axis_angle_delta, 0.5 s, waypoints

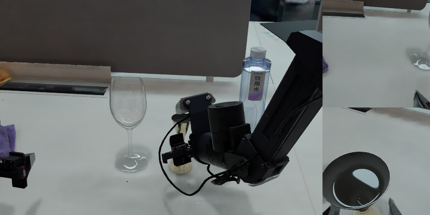R 385 -39 75, 76 53 -36, 57 -82 0, 47. L 239 271 108, 95 -20 -25, -18 -98 9, 88. Camera -327 -89 532, 87 12 -47, 14 -99 0

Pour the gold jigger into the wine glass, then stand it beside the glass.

right position: -4.6 -3.2 5.0; rotation: -0.25 -0.93 -0.25 0.1; gripper: 8.7
left position: 0.0 0.0 0.0
